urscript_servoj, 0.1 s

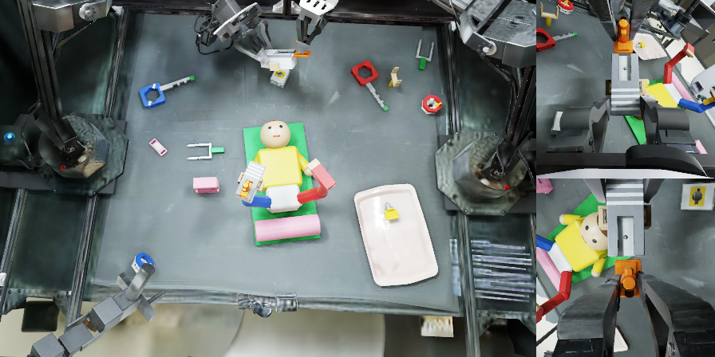R joints -40 25 -23 31 90 -15, 203 -32 196, -42 28 -86, 80 -33 -50, 12. L joints 50 24 4 -62 78 -99, 205 41 151, -60 -63 -49, -78 36 51, 31. Camera -292 25 909, 28 0 -96, 5 -100 1
servoj([-0.6922, 0.4421, -0.3996, 0.5406, 1.5663, -0.2581]) # right
rq_move(212) # right
servoj([0.8677, 0.4220, 0.0612, -1.0904, 1.3581, -1.7365]) # left
rq_move(143) # left

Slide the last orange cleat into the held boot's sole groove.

servoj([-0.6888, 0.4503, -0.4123, 0.5459, 1.5695, -0.2541]) # right
rq_move(255) # right
rq_move(255) # left
